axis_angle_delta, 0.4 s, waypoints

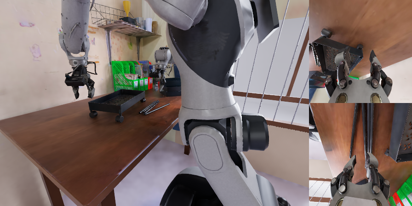R 304 -174 117, -2 28 -96, 100 7 0, 27. L 481 256 146, 0 1 -100, 76 65 0, 56. Camera -145 604 317, 50 -81 -31, -85 -52 0

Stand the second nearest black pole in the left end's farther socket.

right position: 0.4 4.9 -2.0; rotation: -0.43 -0.08 0.90 5.4; gripper: 2.7
left position: -5.6 7.0 1.7; rotation: -0.01 0.01 1.00 19.3; gripper: 5.6
